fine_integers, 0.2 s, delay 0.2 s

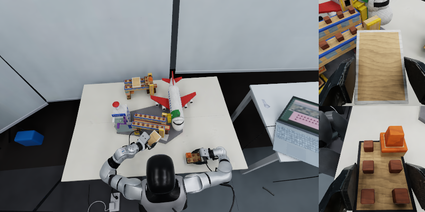R 176 -219 47, 1 87 -49, 100 -2 -1, 63. L 279 38 182, 52 -69 -50, -79 -61 2, 63. Camera -83 6 1153, 52 -3 -85, -9 -100 -2
17550,-21917,4713,-15988,-15591,-9206,6321,27949,3844,18214,21484,-10355,12221,6309

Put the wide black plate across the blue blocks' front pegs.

17550,-21917,4713,-15973,-15580,-9212,5098,32713,5884,22023,22146,-9010,13244,5004
